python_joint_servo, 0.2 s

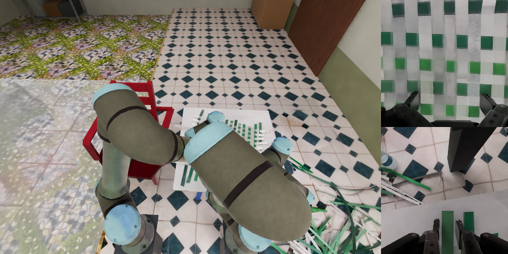R joints 38 -102 151 -134 -96 -39, 232 -350 20, -13 2 -99, 20 98 0, 25. L joints 37 -68 116 -138 -90 49, 414 -107 7, 0 1 -100, 98 -21 0, 87. Camera -127 -23 908, 64 4 -77, 4 -100 -1
right.servo_j([0.664, -1.777, 2.640, -2.343, -1.669, -0.686])
right.gripper.move(0.025)
left.servo_j([0.643, -1.188, 2.026, -2.410, -1.579, 0.860])
left.gripper.move(0.087)

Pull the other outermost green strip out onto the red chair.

right.servo_j([0.664, -1.769, 2.643, -2.354, -1.668, -0.686])
right.gripper.move(0.026)
